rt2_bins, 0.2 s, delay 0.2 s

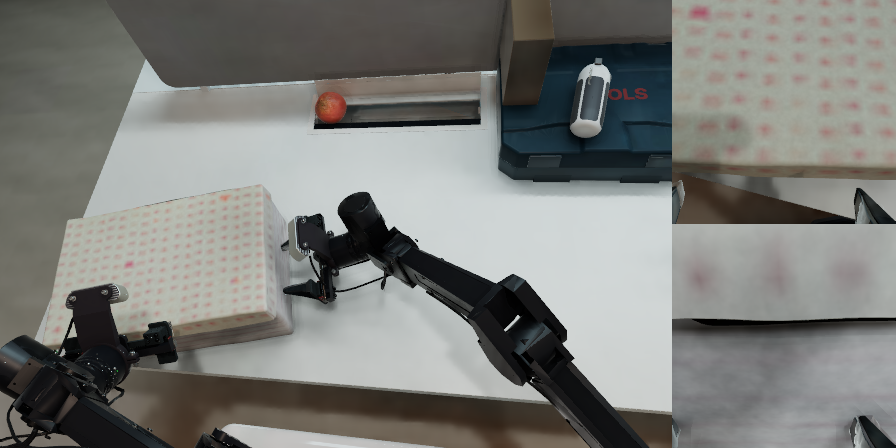R 337 280 64, -24 94 -25, 97 24 -3, 88. L 161 439 209, 64 16 -75, 24 -97 0, 84. Camera -4 -14 879, 46 22 -86, 12 -97 -19

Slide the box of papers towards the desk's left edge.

0 130 111 128 128 129 128 1 120 133 118 124 133 132 10
